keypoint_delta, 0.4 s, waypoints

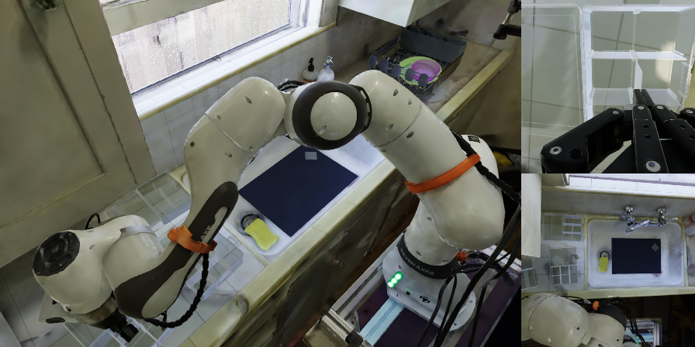R -303 772 256, -2 100 2, 82 3 -58, 1. Camera 868, 0 73 69, 100 0 0

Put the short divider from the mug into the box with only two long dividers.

R500504501504500498496500503
